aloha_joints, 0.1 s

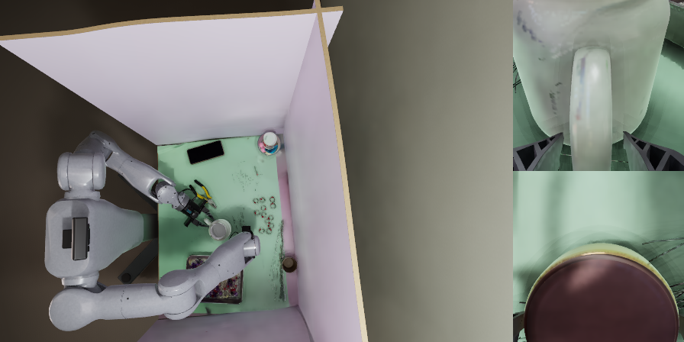R joints 3 -91 -68 -56 1 -37 23, 481 -84 18, 0 0 -100, -4 100 0, 82. L joints 112 -61 -58 -109 -9 16 -2, 313 8 20, 66 -55 -52, -64 -77 0, 35. Camera 536 47 1418, 0 13 -99, 100 -5 -1
[1.963, -1.071, -1.013, -1.908, -0.160, 0.287, -0.036, 0.43, 0.049, -1.594, -1.182, -0.973, 0.018, -0.653, 0.401, 0.99]

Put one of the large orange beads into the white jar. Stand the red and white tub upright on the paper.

[1.992, -1.051, -1.025, -1.939, -0.165, 0.288, -0.033, 0.43, 0.066, -1.592, -1.180, -0.991, 0.024, -0.654, 0.405, 1.00]
